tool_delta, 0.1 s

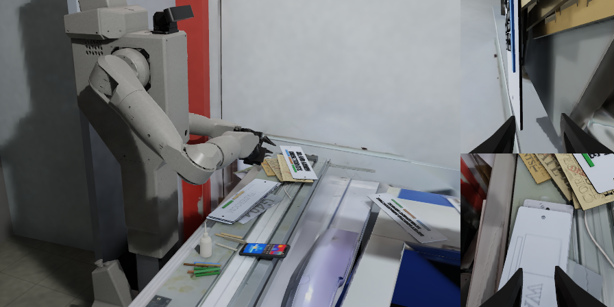R 109 745 1926, 21 72 66, 95 1 -32, 28. L 224 861 2437, 92 38 -11, -38 92 -2, 40. Camera 896, 0 34 94, 100 0 0

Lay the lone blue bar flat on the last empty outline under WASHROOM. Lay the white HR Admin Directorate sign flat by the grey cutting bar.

R468501478501495499501 L499497504501500500501
